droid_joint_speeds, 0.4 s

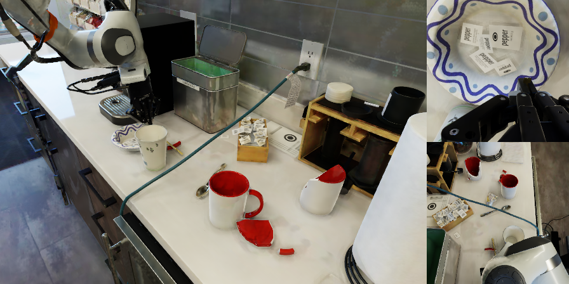R joints 20 21 0 -110 -15 132 103, 597 174 55, 5 -17 -98, 96 26 1, 5. Camera 246 -576 533, 53 64 -55, 78 -63 1

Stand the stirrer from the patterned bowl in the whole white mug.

[-0.07, -0.44, -0.12, -0.21, 0.16, 0.05, 0.07, 1.00]
